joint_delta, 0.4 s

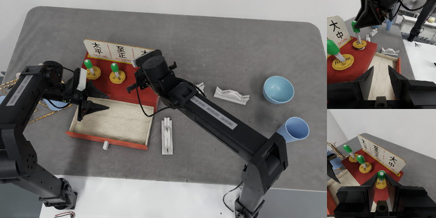R joints 46 107 91 -18 10 6, 413 64 204, 67 45 -59, 56 -83 0, 22. L joints 8 98 72 -68 59 86, 308 187 159, 5 -86 -51, -97 -16 17, 38. Camera -1 -8 876, 38 0 -92, 5 -100 2

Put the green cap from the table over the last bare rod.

R490492493507456469483 L500500500500500500502
